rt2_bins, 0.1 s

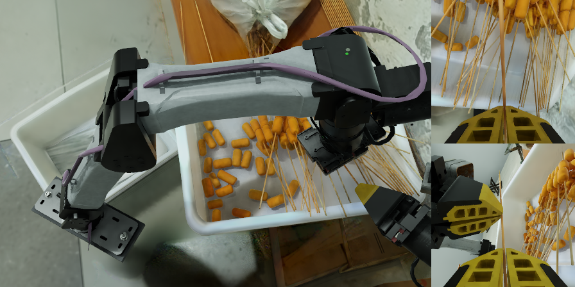R 211 -116 196, 32 93 -17, 32 -28 -91, 2. L 246 -58 205, 18 -16 -97, 81 -54 24, 2. Camera -78 -16 802, 38 21 -90, 47 -88 0

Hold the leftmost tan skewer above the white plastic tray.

0 128 128 128 128 129 128 254 128 128 128 128 128 128 196
